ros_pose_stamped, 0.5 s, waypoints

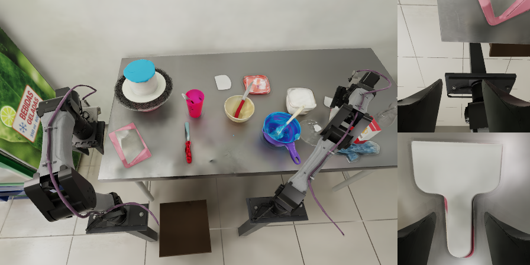R 445 -718 39, 50 -30 -81, -47 -88 4, 61. L 201 371 180, 13 0 -99, 2 -100 0, 50. Camera -169 12 890, 51 -3 -86, -6 -100 0
right_pose: {position: {x: 0.4446, y: -0.7180, z: 0.0393}, orientation: {x: 0.925, y: -0.223, z: 0.293, w: 0.092}}
right_gripper: {position: 0.0614}
left_pose: {position: {x: 0.2012, y: 0.3713, z: 0.1797}, orientation: {x: 0.998, y: 0.008, z: 0.064, w: 0.001}}
left_gripper: {position: 0.0503}

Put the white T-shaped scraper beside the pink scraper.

right_pose: {position: {x: 0.4402, y: -0.7143, z: 0.0153}, orientation: {x: 0.931, y: -0.226, z: 0.273, w: 0.081}}
right_gripper: {position: 0.0620}
left_pose: {position: {x: 0.2014, y: 0.3713, z: 0.1795}, orientation: {x: 0.998, y: 0.008, z: 0.064, w: 0.001}}
left_gripper: {position: 0.0499}
